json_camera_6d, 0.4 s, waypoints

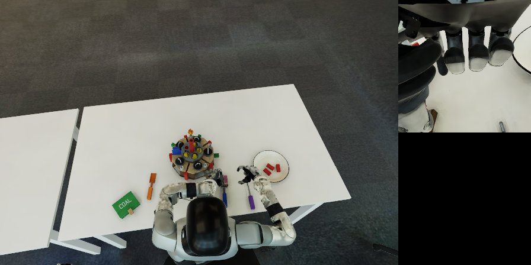R 198 216 1112, -49 49 72, 1 83 -56, 51, tips -16 -65 138, -17 -130 135, 2 -82 86, 16 -84 82, 28 -86 76. L 107 231 1131, 63 41 66, -5 -82 56, 38, tips 14 72 137, 12 123 135, 17 82 84, 30 83 78, 44 87 71. Camera 1121, -2 -56 -83
{"right": {"position": [0.198, 0.216, 1.112], "rotation": [0.871, 0.267, 0.412, 0.010, 0.828, -0.560], "gripper": 0.051, "thumb": [-0.016, -0.065, 0.138], "index": [-0.017, -0.130, 0.135], "middle": [0.002, -0.082, 0.086], "ring": [0.016, -0.084, 0.082], "little": [0.028, -0.086, 0.076]}, "left": {"position": [0.107, 0.231, 1.131], "rotation": [-0.774, 0.387, 0.501, -0.047, -0.824, 0.564], "gripper": 0.038, "thumb": [0.014, 0.072, 0.137], "index": [0.012, 0.123, 0.135], "middle": [0.017, 0.082, 0.084], "ring": [0.030, 0.083, 0.078], "little": [0.044, 0.087, 0.071]}}

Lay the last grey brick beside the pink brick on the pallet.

{"right": {"position": [0.198, 0.215, 1.112], "rotation": [0.871, 0.269, 0.411, 0.010, 0.828, -0.561], "gripper": 0.054, "thumb": [-0.015, -0.066, 0.138], "index": [-0.016, -0.129, 0.135], "middle": [0.002, -0.082, 0.086], "ring": [0.016, -0.084, 0.082], "little": [0.028, -0.086, 0.076]}, "left": {"position": [0.107, 0.237, 1.143], "rotation": [-0.775, 0.387, 0.500, -0.050, -0.826, 0.562], "gripper": 0.000, "thumb": [0.014, 0.072, 0.137], "index": [0.012, 0.123, 0.135], "middle": [0.017, 0.082, 0.084], "ring": [0.030, 0.083, 0.078], "little": [0.044, 0.087, 0.071]}}
